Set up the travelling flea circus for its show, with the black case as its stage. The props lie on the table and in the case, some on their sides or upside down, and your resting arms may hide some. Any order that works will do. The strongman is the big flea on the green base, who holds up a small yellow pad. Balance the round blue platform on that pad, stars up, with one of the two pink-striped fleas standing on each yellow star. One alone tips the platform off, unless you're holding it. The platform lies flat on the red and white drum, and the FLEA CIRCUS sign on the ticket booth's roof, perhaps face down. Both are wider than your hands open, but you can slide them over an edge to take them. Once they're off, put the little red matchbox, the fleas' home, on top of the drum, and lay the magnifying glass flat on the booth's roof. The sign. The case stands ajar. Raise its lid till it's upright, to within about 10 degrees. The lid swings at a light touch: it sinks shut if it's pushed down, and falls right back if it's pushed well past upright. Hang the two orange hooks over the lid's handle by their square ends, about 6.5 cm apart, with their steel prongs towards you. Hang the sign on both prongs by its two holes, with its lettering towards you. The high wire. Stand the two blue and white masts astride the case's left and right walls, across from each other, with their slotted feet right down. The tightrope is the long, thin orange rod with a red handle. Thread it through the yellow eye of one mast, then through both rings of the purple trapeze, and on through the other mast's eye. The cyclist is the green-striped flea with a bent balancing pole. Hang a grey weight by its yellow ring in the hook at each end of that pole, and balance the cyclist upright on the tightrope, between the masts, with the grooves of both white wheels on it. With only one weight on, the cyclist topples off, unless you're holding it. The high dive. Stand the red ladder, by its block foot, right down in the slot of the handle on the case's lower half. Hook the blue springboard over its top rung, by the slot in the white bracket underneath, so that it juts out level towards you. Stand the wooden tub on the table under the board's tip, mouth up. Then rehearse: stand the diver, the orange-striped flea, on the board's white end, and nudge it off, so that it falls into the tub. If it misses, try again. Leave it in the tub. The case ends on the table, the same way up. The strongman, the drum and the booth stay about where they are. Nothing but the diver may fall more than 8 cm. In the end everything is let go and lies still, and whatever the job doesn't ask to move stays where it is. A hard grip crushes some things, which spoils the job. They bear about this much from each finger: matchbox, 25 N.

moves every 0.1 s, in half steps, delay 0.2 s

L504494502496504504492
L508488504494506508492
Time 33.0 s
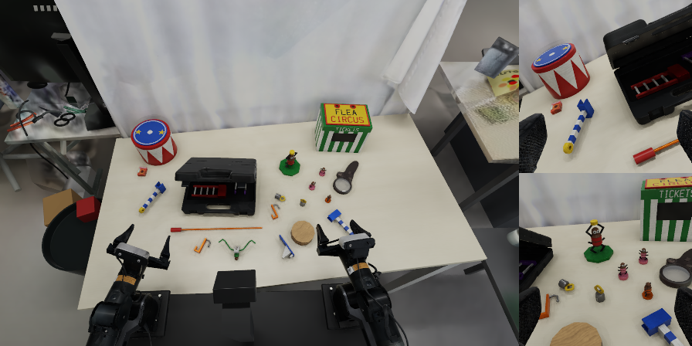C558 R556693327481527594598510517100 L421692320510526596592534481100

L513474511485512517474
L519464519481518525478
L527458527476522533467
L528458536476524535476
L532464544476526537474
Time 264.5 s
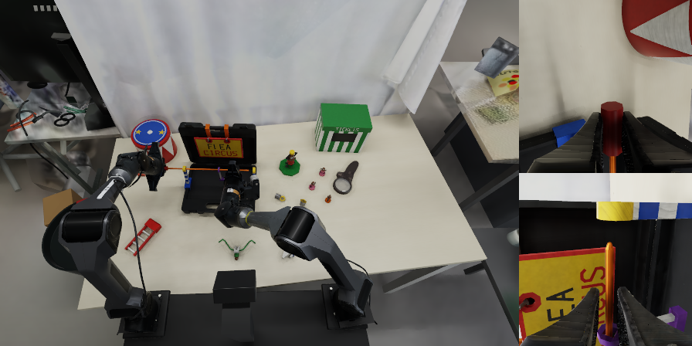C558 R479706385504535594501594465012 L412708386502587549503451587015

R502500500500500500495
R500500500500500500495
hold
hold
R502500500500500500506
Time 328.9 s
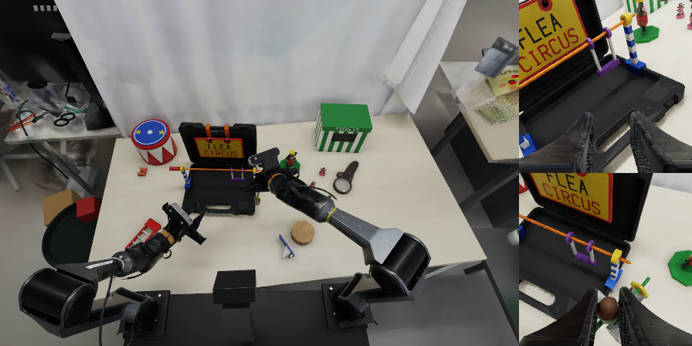C558 R500679362470571564591500542015 L451702343549537579576525440029

R460480498500488500490 L429488510484484491500
R452476497500486500490 L417482516483480487500
R462482496500490500490 L439486511486486491500
R460482498500488500490 L439482511487486489500
R452480499500486500490 L431478514487484489500
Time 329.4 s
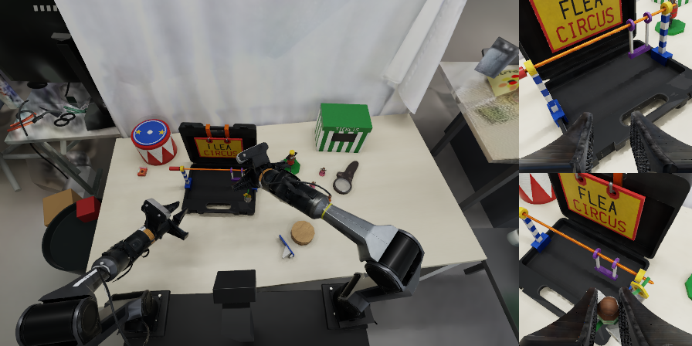C558 R492673362463568563586500550015 L437700344543543580585512448029

R450480499500486500490 L431476514487484487500
R441490509502486500490 L447482511490488491500
R433502520502488500490 L464486508494492494500
R424514534500488500490 L478490507
R420518540500490502490 L488492507
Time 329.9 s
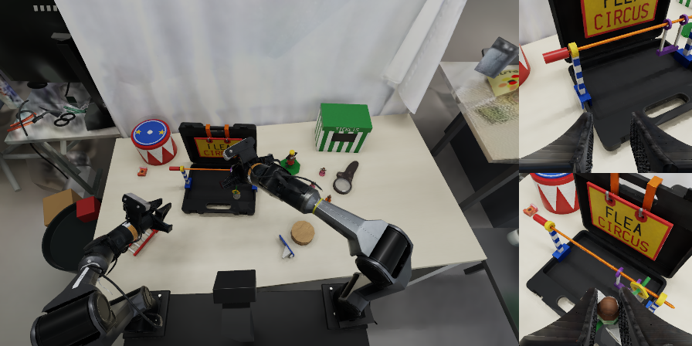C558 R482669362457566561581500558015 L425697345538547580590501456029

R440514529500492502490 L494494508
R442512531502492504490 L496494508
R434512537502492504490 L493494510
R444508529502492504490 L493494510
R442512531502492504490 L496496508
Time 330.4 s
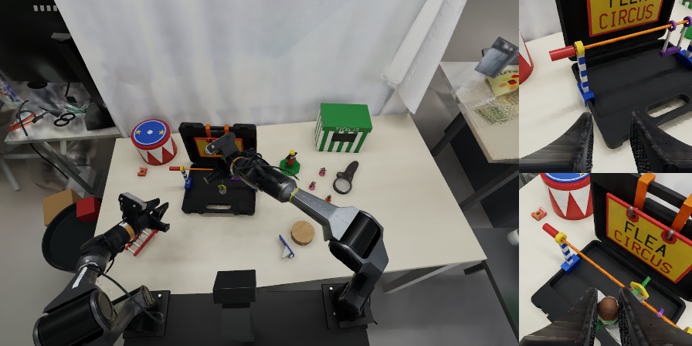C558 R469672369454567559578499562015 L423696345538547580590500457029

R436512537502492504490 L498500504
R448508529502494504490
R446514531502494504490
R438516537502494502490
R452512529502494502490
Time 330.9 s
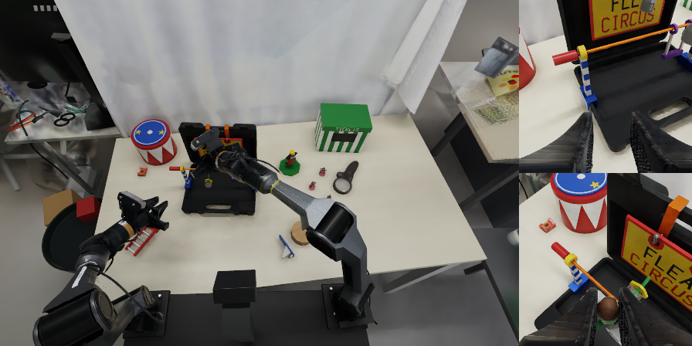C558 R458675376450565557575499566015 L423695346538546580590500457029

R465526522
R471536522
R479548521
R487558517
R493540512
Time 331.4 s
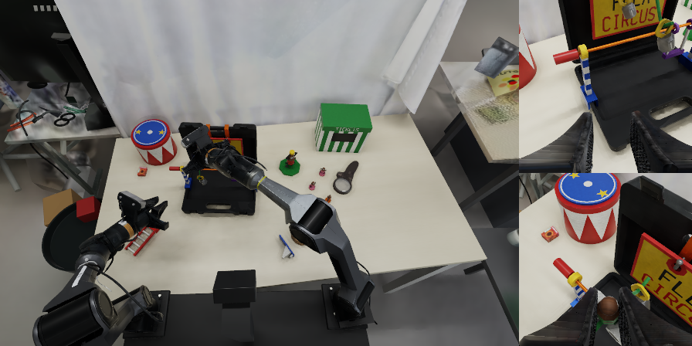C558 R449680382448564557573499568015 L423695346537546580591500458029

R495538510500498504490
R497538512
R499532512
R501532514
R503528516
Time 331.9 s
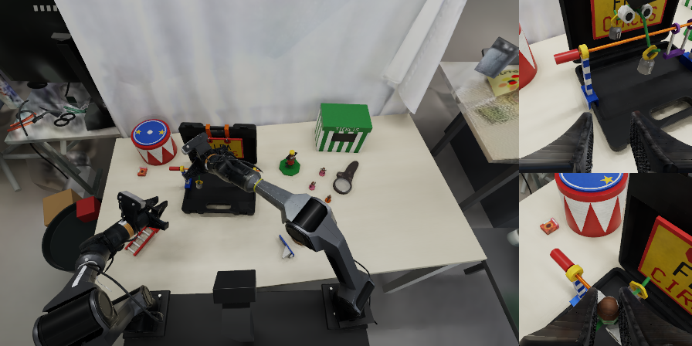C558 R447688382447564556572499569015 L422695346537546580591500458029

R503522514
R503520514
R503520514
R503520514
R505522516
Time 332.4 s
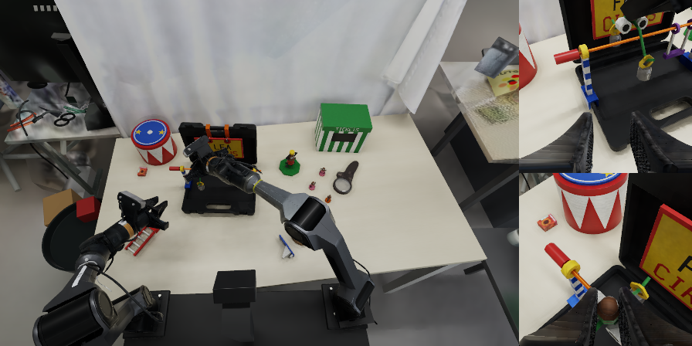C558 R447692383447564556572499570015 L422695346537546580591500458029

R505522516
R505518514
R505514512
R503510510
R504508508
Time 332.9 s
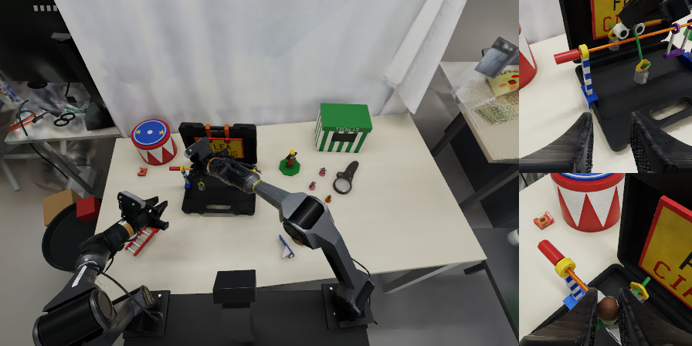C558 R447695384447564556572499570015 L422695346537546580591500458029

R504508508
R504508508
R504506508
R504504504
hold
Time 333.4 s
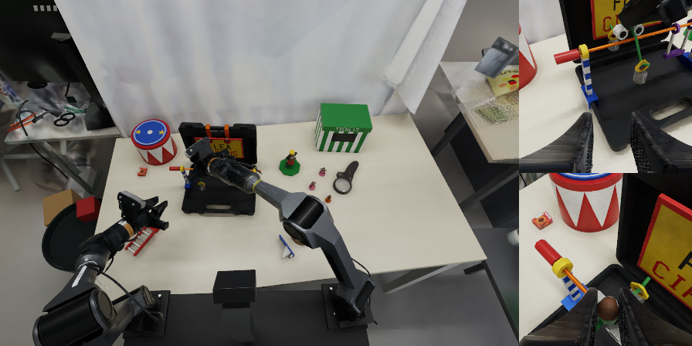C558 R447696385447564556572499569015 L422695346537546580591500458029

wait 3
R498500500
R498502502
R498506502
R498508502
R498510502
R500512502
R500512502
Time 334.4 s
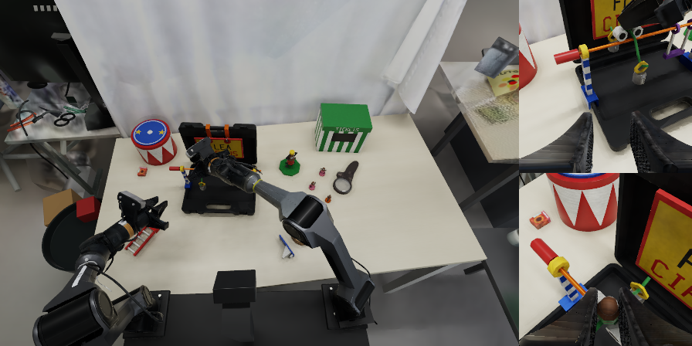C558 R447697386447563556572500569015 L422695346537546580591500458029

R500512502
R500510502
R502506502
R502504500500502500514
R502504502
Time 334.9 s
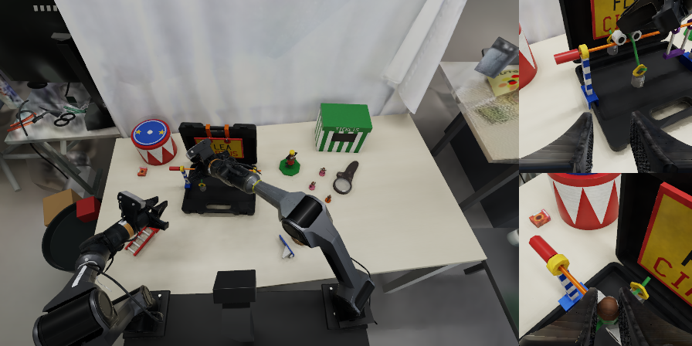C558 R447699386446564556572500569015 L422695346537546580591500458029

hold
R500502500500500500491
R500502500500500498490
R500502500500500498494
hold
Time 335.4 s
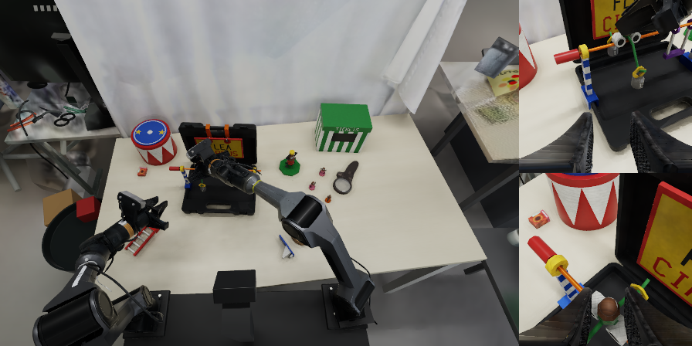C558 R447699386446563556572500569022 L422695346537546580591500458029

hold
hold
R500502498498500500514
R500500498498500500514
R500500498500500500508
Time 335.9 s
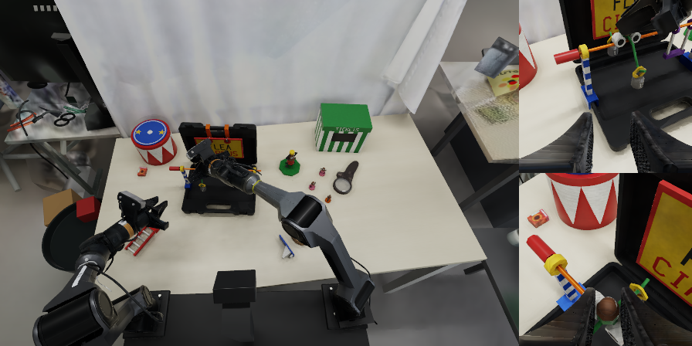C558 R447699386447563556572500569021 L422695346537546580591500458029

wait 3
R502498498
R502496496
R509488486
R515480479
R526464469
R534452464
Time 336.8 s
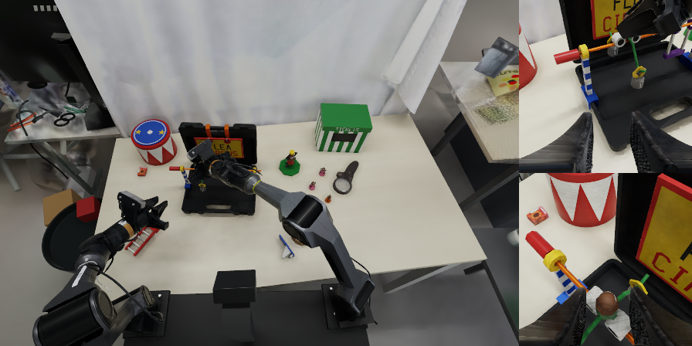C558 R448700385447564556573500569032 L422695346537546580591500458029

R526456467
R515464475
R507478484
R501488490
R498494494
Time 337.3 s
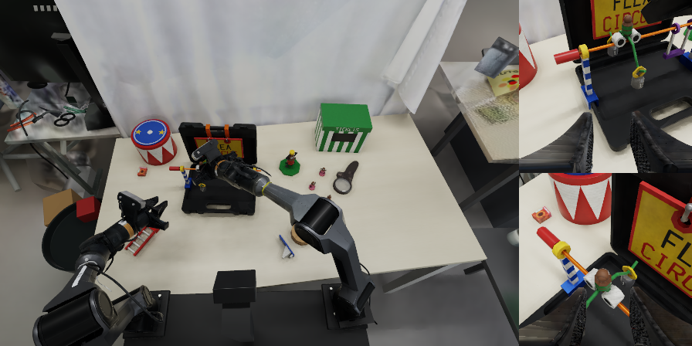C558 R454693380448564556573500568032 L422695346537546580591500458029

R498494496
R498494496
R496492496
R496494496
R496494498
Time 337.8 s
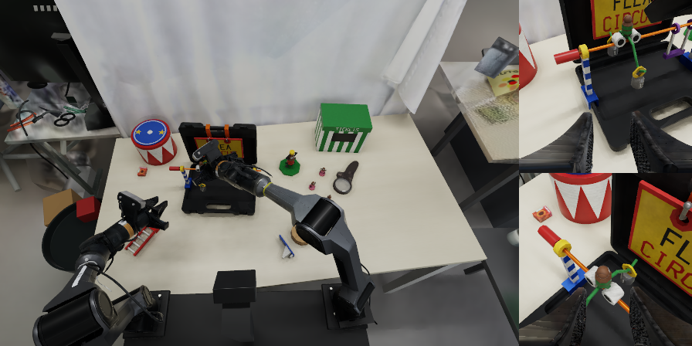C558 R455692379448564556573500568032 L422695346537546580591500458029

R498496500
hold
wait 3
R518500499496504500509
R534502496492508502509
R559504491484516503525
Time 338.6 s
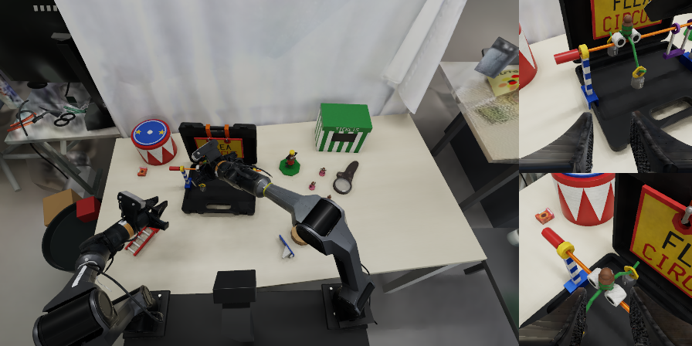C558 R454692379447563556573500569034 L422695346537546580591500458029

R577506488478524505521
R581508490478526505511
R587510487476528505524
R591514485474528503523
R593514483472528502511
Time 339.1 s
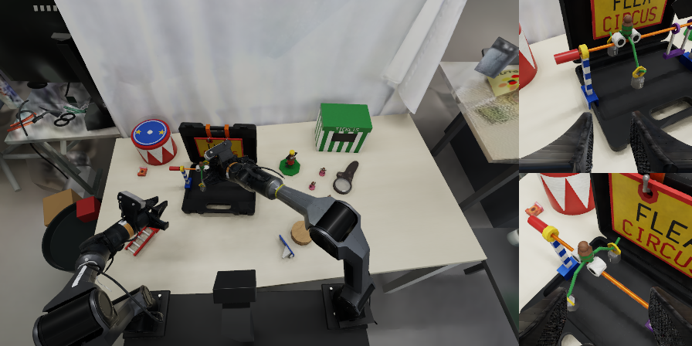C558 R465691376451567556579507561066 L422695346537546580591500458029

R593516481472528502516
R595518479470530502515
R583518480474528503507
R575524476470532504500
R570530474468536508500
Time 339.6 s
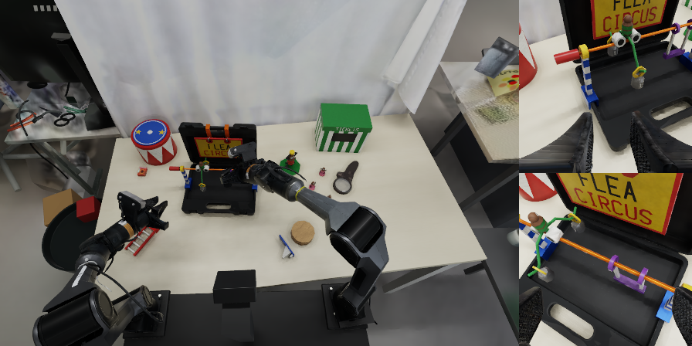C558 R483691372459574553588518543097 L422695346537546580591500458029

R566536469466542508500
R560538467465544510500
R558538467465544510500
R558538467466544508500
R558538467463544510500
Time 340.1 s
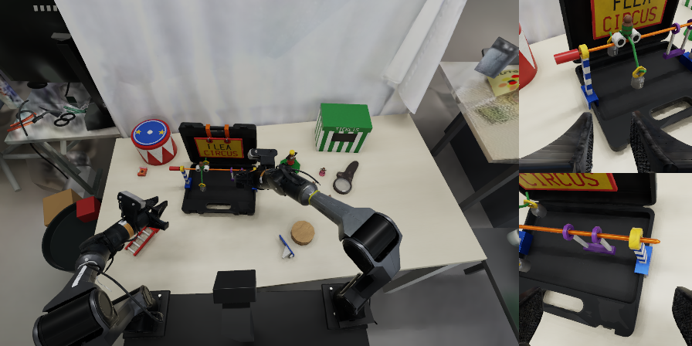C558 R495696367466581548594530515097 L422695346537546580591500458029

R556540465463544510500
R556540463463544510500
R556538463465542510500
R556538463465542510500
R554538463463544510500
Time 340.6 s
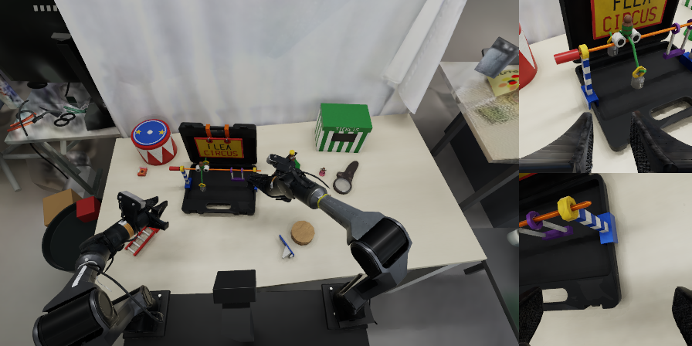C558 R506701361473588540591537481097 L422695346537546580591500458029

R554538461463544510500
R554536459463544510500
R552536459463542510500
R552536459463542510500
R552536459463542510500
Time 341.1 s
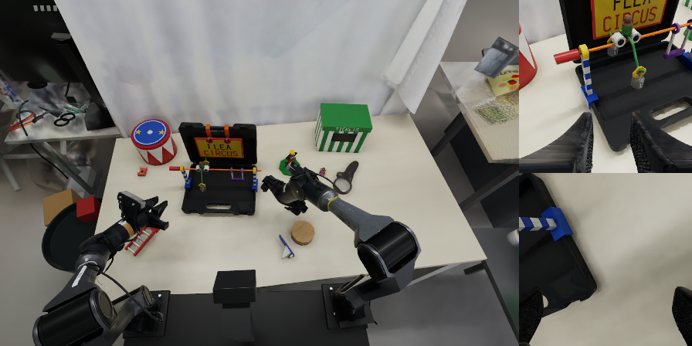C558 R516707354476593529578537449097 L422695346537546580591500458029

R550536457463542510500
R550534457463542512500
R549534455463542512500
R549534455463542512500
R547534454463542512500
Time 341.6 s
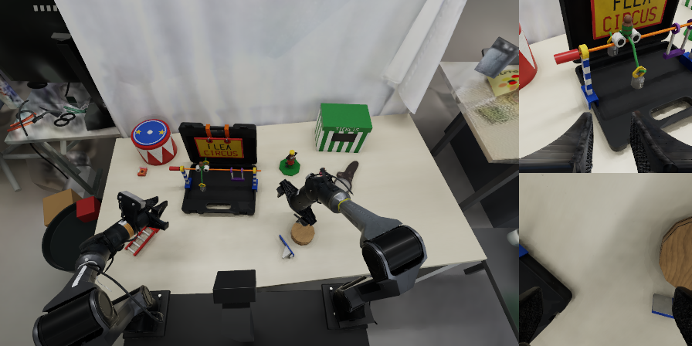C558 R526713348475595517556529422097 L422695346537546580591500458029

R544532456463542512500
R538528456465538512500
R528522463471530510500
R522520467474524509500
R520516469477520509500
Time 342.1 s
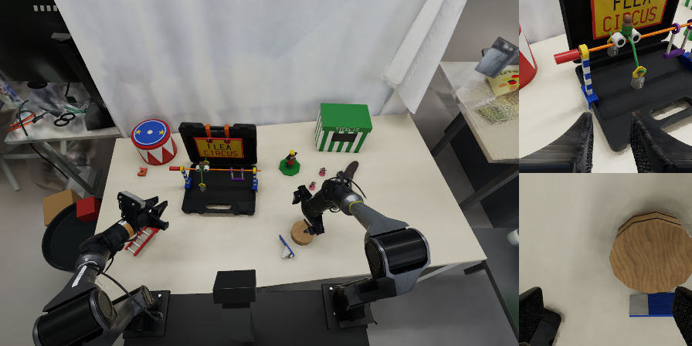C558 R536719342472596508530516406097 L422695346537546580591500458029

R518516471478518507500
R514516471478516507500
R509516472480514507500
R505514474482510505500
R505514474482510505500
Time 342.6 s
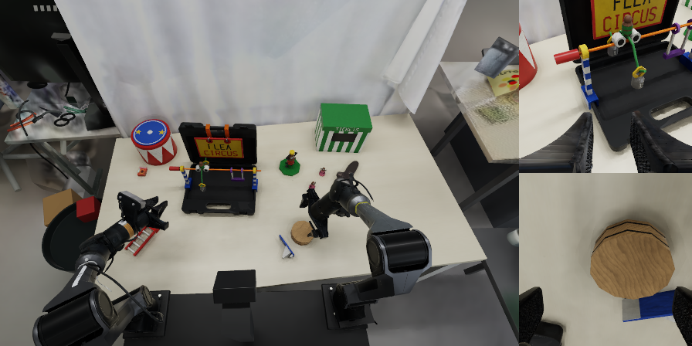C558 R540720340469595504518510402097 L422695346537546580591500458029

R507514474482512507500
R507514474482512507500
R501512476484508505500
R497510480486504505500
R497508482486502505500
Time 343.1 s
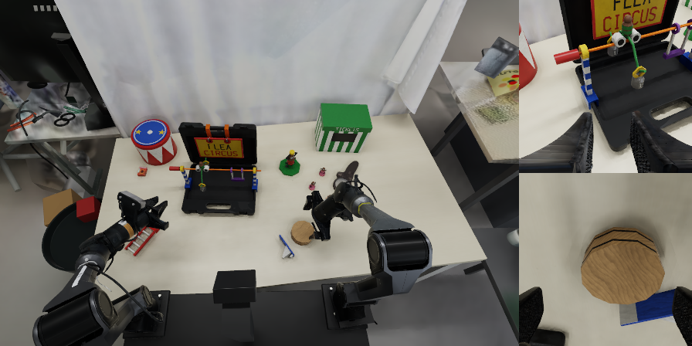C558 R542722338468595502511506401097 L422695346537546580591500458029

R497508482488502503500
R495508482488502503500
R497506486492502504500
R497504490494500502500
R498502494
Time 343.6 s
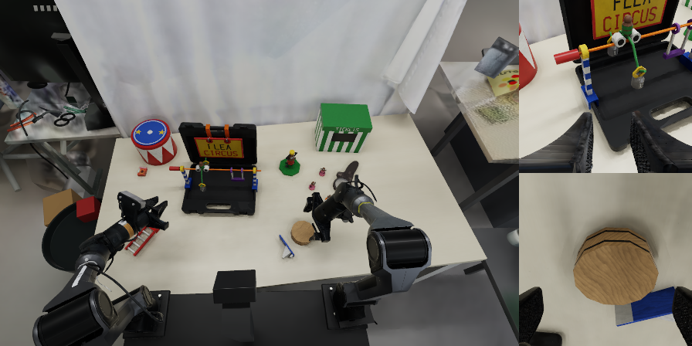C558 R542722337467594499510502400097 L422695346537546580591500458029

hold
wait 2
R498508500
R494516500
R490532499
R488544503
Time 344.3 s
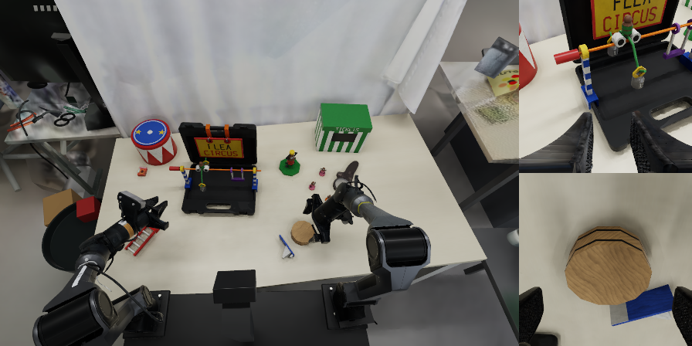C558 R542723335466594496509499400097 L422695346537546580591500458029

R489536509
R491532510
R491528510
R490526505
R492524508504500500500
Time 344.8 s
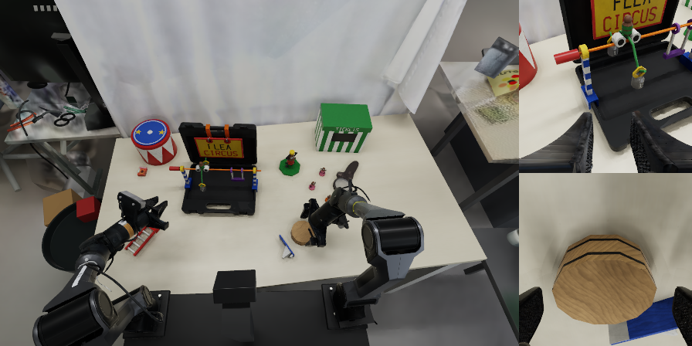C558 R540730334466594495508498400097 L422695346537546580591500458029

R494520508
R494518508
R494516506
R494516506
R496516506
